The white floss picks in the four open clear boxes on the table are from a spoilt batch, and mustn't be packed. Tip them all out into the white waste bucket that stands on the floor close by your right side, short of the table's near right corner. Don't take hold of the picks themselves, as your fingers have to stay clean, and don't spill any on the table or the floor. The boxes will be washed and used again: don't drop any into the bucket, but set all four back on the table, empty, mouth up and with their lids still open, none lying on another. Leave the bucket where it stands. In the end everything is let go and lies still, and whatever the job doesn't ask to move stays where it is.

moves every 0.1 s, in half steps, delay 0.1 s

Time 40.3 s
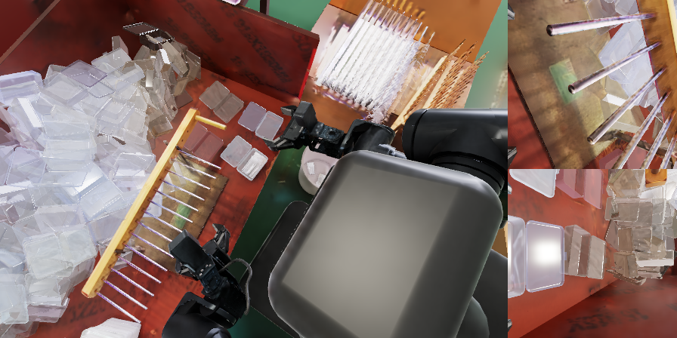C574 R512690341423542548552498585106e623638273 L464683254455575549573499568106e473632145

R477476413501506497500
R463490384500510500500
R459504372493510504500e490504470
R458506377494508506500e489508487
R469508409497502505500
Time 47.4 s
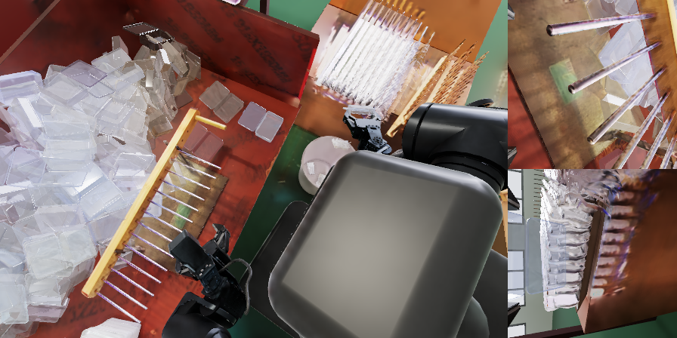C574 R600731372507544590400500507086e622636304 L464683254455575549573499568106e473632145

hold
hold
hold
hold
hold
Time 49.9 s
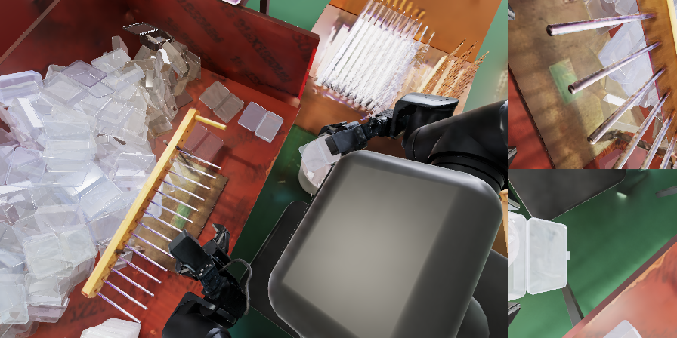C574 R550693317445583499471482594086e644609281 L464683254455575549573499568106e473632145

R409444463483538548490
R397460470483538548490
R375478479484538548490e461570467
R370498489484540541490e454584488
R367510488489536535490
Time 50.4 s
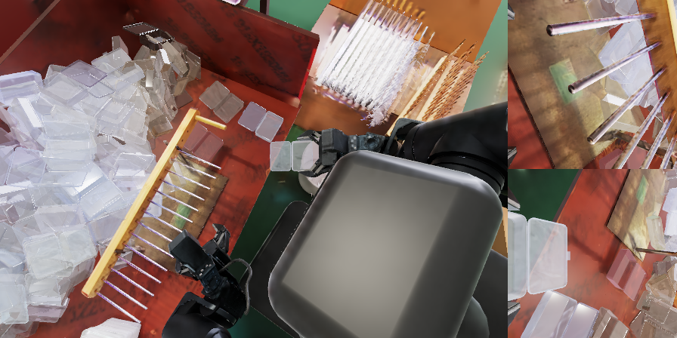C574 R522687312419557515512491599086e635621266 L464683254455575549573499568106e473632145

R366514491491538535490
R385516492493532528490e431580496
R405518494496526520490e444564517
R435520495500516513490
R451522493498512511490
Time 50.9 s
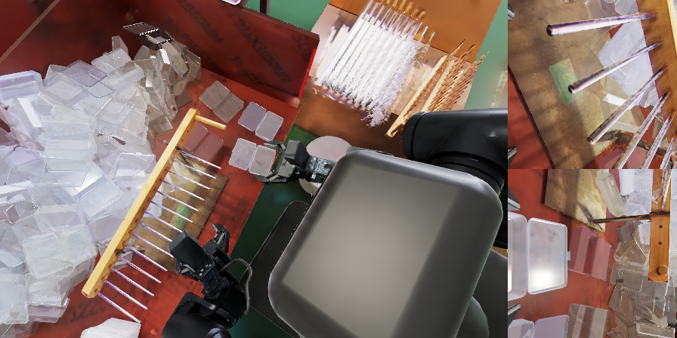C574 R500693310416542534537499593086e623637265 L464683254455575549573499568106e473632145

R474520498498508507490e486522532
R487518500e500514551
R494510500502498499521
R496504499502500499521
R499502498500500500517e506500530
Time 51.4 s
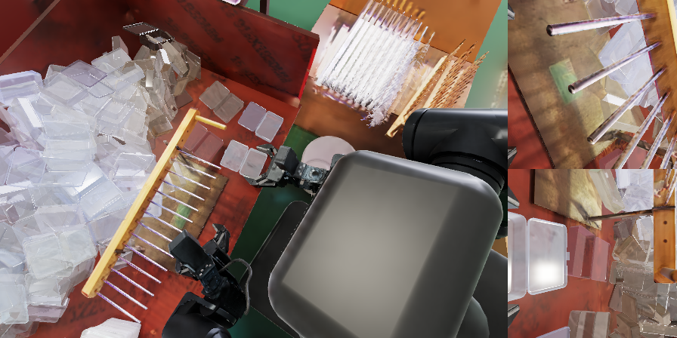C574 R497696310416541536540500592102e620640269 L464683254455575549573499568106e473632145

R500502500500500500505e508500529
hold
hold
hold
hold
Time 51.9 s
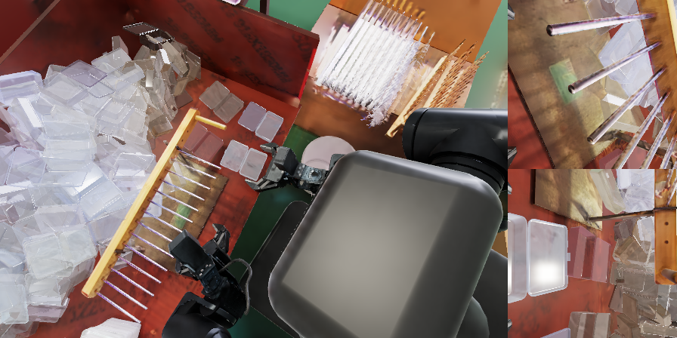C574 R497696310416541536539500592106e620640272 L464683254455575549573499568106e473632145

hold
hold
hold
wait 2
R509486497
R519472494
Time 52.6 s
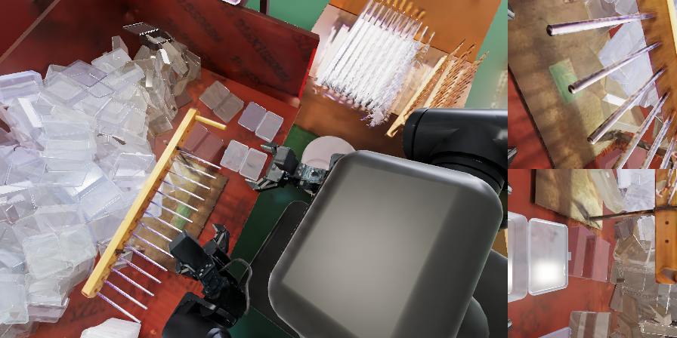C574 R497695310416540536539500592106e622639273 L464683254455575549573499568106e473632145

R534448488e544462519
R542432486e556450521
R533440480
R526460485
R515482493
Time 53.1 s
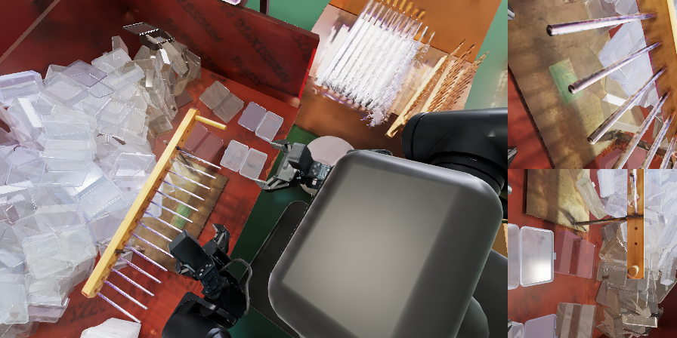C574 R504681307416540536539500592106e630632275 L464683254455575549573499568106e473632145

R506494498
hold
hold
hold
hold
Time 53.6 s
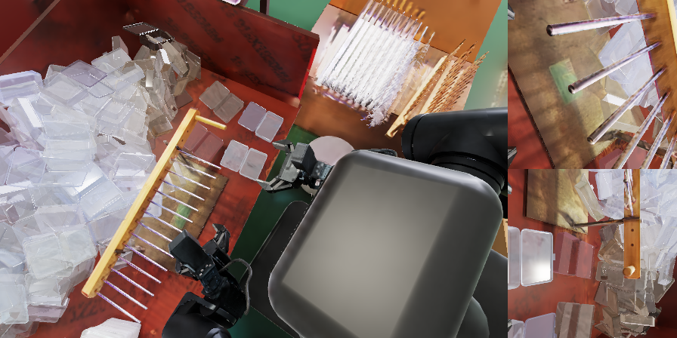C574 R505681307416541536539500592106e631630274 L464683254455575549573499568106e473632145

hold
hold
hold
hold
hold
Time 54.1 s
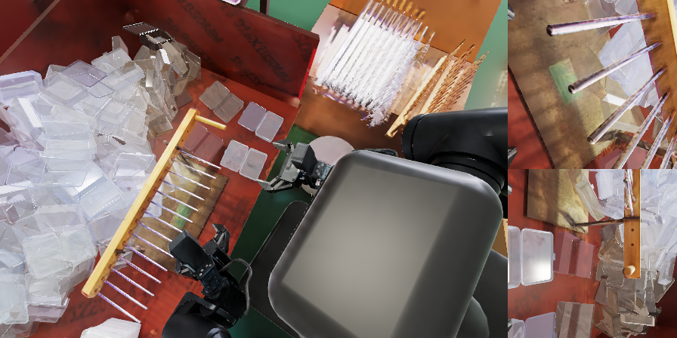C574 R505681307416541536539500592106e631630274 L464683254455575549573499568106e473632145

hold
hold
hold
hold
hold
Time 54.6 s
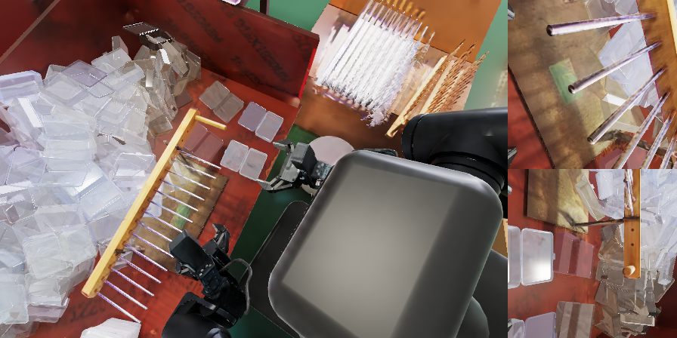C574 R505681307416541536539500592106e631630274 L464683254455575549573499568106e473632145

done
